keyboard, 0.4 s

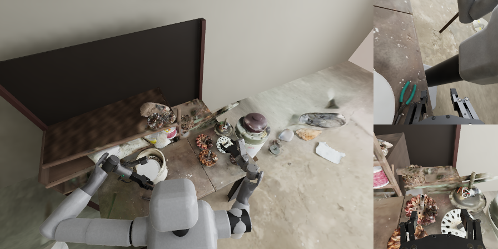R 236 955 589, -36 25 90, 93 -1 37, 72. L -232 965 317, 75 62 -25, 20 -56 -80, 40. Camera 1216, -2 79 62, 100 3 0

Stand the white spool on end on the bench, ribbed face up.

L> a24 r23 w39 i1 q8 j2
